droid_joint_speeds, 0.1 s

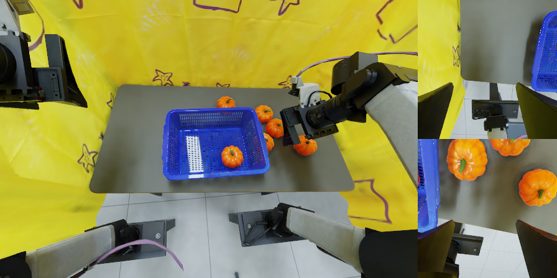R joints -19 80 70 -67 -7 -30, 237 -307 150, 25 5 -97, 20 -98 1, 87. L joints 10 85 111 -87 4 9, 276 275 317, 50 2 -86, 1 -100 -1, 87. Camera 59 7 564, 42 -8 -90, -9 -100 5

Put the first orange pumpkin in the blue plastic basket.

[-0.83, 0.63, 0.50, 0.01, -0.24, -0.72, 0.00, 0.00, 0.00, 0.00, 0.00, 0.00, 0.00, 0.00]
